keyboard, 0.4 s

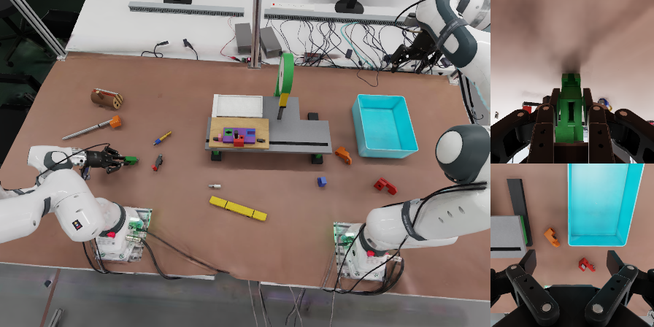R 593 686 674, 0 100 -8, 100 0 -4, 87. L -568 1072 491, 68 69 27, -36 -1 93, 26. Camera 1113, 1 91 41, 100 -1 0

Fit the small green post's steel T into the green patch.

L> r16 x25
